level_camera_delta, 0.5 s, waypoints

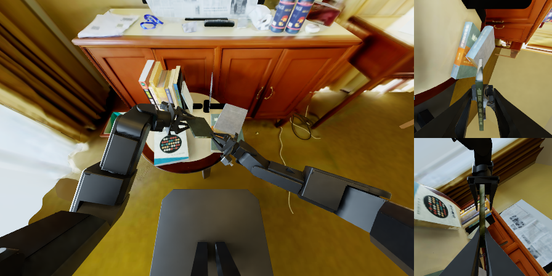R 23 403 245, -85 -23 47, 41 -85 34, 6. L -62 375 289, 82 50 28, 41 -85 32, 40. Base. Camera 565, 1 87 49, 100 -1 0

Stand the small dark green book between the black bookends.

R500499500500500500494 L501504500500500500460 B500500500
